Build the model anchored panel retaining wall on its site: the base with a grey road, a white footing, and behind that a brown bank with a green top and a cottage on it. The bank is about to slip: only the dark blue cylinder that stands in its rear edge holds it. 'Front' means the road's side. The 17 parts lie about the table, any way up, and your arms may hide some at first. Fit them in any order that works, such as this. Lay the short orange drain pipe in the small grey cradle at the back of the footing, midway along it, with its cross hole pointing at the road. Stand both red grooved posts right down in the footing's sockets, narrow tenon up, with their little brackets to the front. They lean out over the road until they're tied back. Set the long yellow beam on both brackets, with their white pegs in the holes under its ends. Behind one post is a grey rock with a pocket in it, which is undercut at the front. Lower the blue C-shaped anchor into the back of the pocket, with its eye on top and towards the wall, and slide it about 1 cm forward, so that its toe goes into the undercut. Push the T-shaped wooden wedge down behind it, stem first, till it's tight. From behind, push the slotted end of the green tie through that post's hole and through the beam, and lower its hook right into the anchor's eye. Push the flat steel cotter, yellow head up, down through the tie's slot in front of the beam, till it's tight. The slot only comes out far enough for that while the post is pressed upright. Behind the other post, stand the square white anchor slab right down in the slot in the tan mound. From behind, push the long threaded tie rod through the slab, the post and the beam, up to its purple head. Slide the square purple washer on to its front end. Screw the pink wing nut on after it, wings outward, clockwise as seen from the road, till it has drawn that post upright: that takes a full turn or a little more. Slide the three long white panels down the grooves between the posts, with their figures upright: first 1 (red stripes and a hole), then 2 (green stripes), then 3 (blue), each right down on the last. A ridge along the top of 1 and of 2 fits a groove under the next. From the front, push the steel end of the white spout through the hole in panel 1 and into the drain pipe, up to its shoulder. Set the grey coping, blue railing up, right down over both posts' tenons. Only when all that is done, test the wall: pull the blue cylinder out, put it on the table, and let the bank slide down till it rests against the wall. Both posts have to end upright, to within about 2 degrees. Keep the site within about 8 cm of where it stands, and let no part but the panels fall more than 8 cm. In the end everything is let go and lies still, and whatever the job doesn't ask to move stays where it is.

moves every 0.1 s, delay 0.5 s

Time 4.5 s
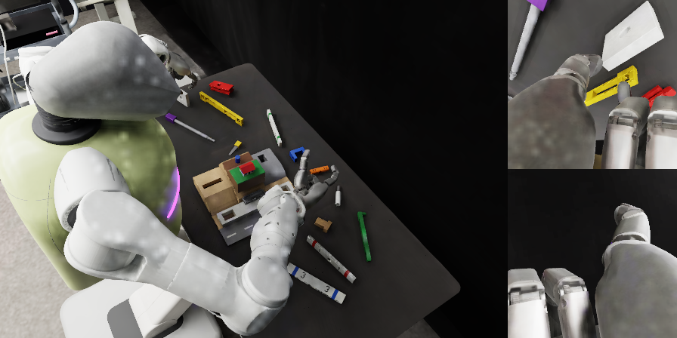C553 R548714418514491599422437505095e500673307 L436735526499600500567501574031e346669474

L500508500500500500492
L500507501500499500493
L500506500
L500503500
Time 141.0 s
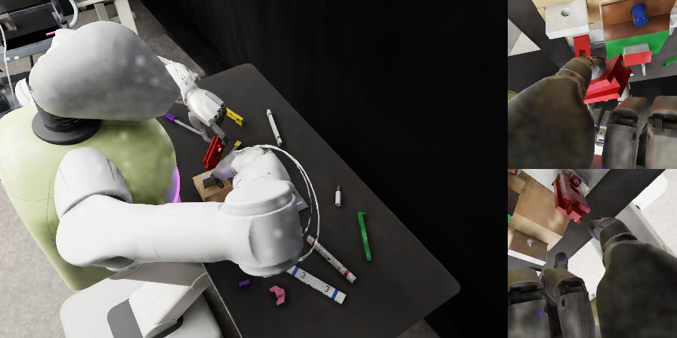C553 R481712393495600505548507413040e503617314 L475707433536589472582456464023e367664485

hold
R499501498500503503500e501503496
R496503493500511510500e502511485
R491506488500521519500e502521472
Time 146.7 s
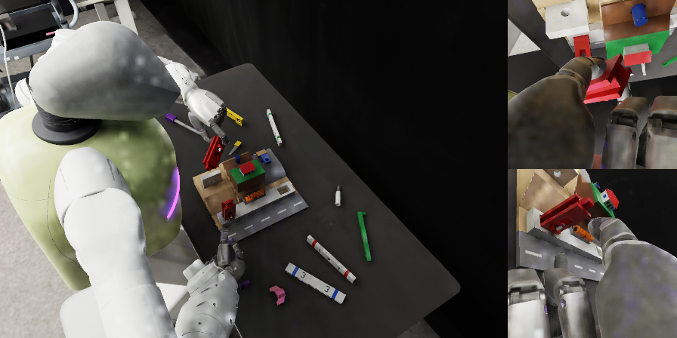C553 R482729365478512597479403508040e473646263 L475707433536589472582456464023e367664485

R486493531505504526500e516517517
R485490533506504527500e514519517
R485487533507504527500e511521517
R487485533507505527500e508522516
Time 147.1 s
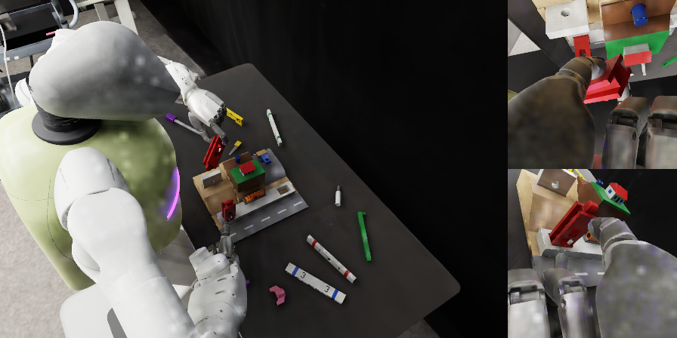C553 R479730373480505598512401507040e481649268 L475707433536589472582456464023e367664485

R489483532507505526500e506522515
R491482529508505524500e504521514
R494483526508505522500e502520512
R497484522507504519500e500518510
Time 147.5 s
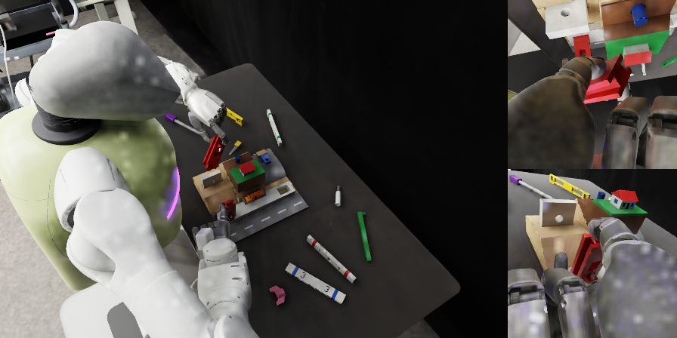C553 R473727386488490599549413497040e488656275 L475707433536589472582456464023e367664485

R498486517505503515500e499514508
R499490512504503511500e499510506
R500495507503502506500e499507504
R500498503e500503502
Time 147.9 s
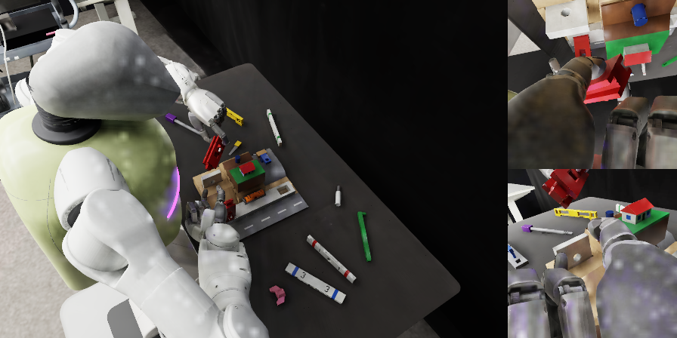C553 R469719399502477597577438484040e490665281 L475707433536589472582456464023e367664485

hold
hold
hold
hold
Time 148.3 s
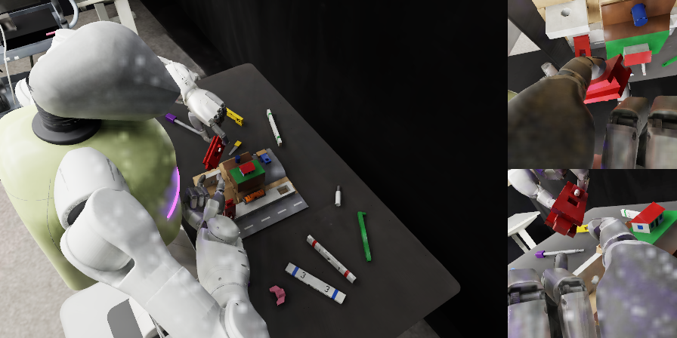C553 R469714405512471595586456476040e490670284 L475707433536589472582456464023e367664485

R500499504
R500498507
R501499507500500501500
R501499507
R500498506
R501499504
R501500504
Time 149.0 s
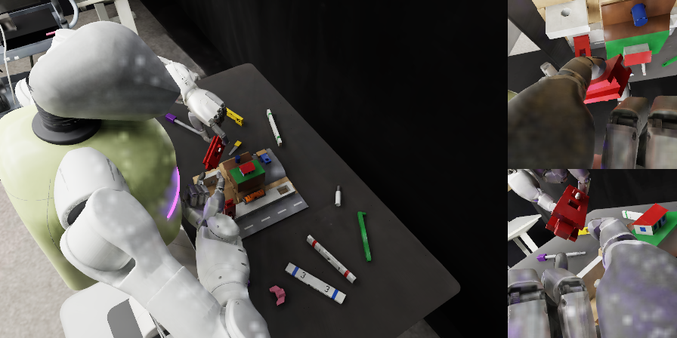C553 R469713407512470595587457475040e490671285 L475707433536589472582456464023e367664485

R500499504
R500499504
R501499504
R501499504
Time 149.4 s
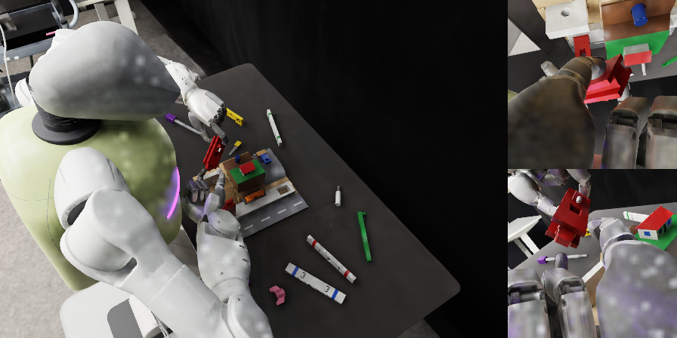C553 R469713409513470594587458475040e491672287 L475707433536589472582456464023e367664485

R501500504
R500500502
R500499502500499500492
R500499504500499501492
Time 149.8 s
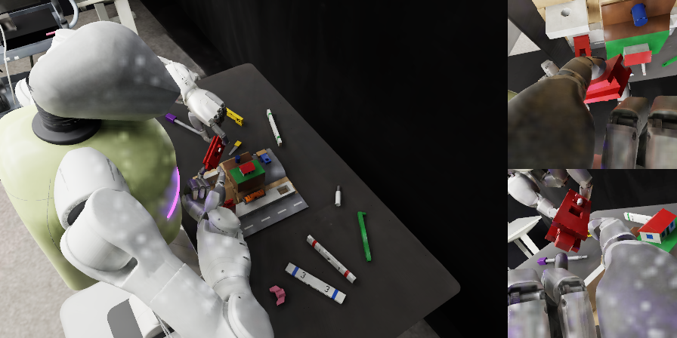C553 R469712411513470594587458475040e491673288 L475707433536589472582456464023e367664485

R501499504
R500500502
R500500503
R500499504
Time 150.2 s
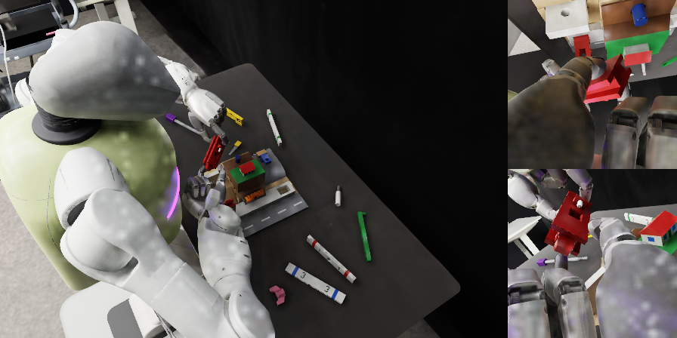C553 R470712412512470595587458475040e492673289 L475707433536589472582456464023e367664485

R501499504
R501500502500500500466
R500500500500500500466
R500500500500500500478
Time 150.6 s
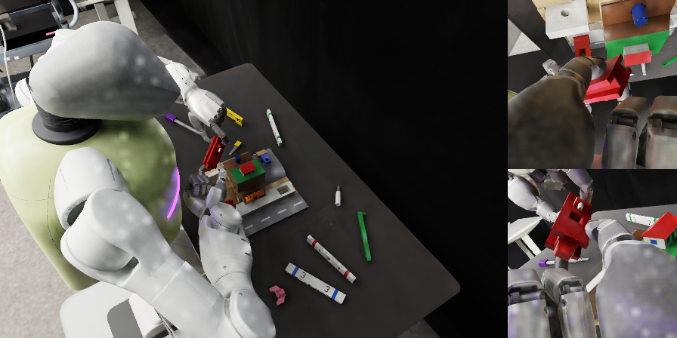C553 R470712414512470595588459476035e492674290 L475707433536589472582456464023e367664485

R500501500499500500478
R500501500499500500478
hold
hold
